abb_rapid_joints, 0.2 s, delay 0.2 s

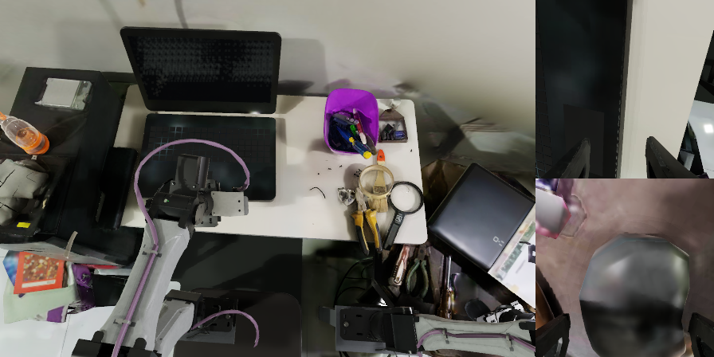R joints -86 124 59 -25 -1 71, 25 -558 28, 1 -1 -100, -39 92 -1, 77. L joints -5 69 49 -49 4 80, 261 195 236, 34 -11 -93, -94 -10 -33, 35. Camera 56 58 1003, 33 1 -94, 6 -100 1
T_ROB_R: MoveAbsJ [-86.1,123.5,59.2,-25.3,-0.5,70.8], vmax, fine, tool0;
T_ROB_R: g_MoveTo 77.1;
T_ROB_L: MoveAbsJ [-4.9,69.3,48.9,-48.9,4.4,79.6], vmax, fine, tool0;
T_ROB_L: g_MoveTo 34.9;

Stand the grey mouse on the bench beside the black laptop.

T_ROB_R: MoveAbsJ [-86.1,125.7,59.4,-24.0,-0.5,71.0], vmax, fine, tool0;
T_ROB_R: g_MoveTo 58.9;
T_ROB_L: g_MoveTo 36.0;
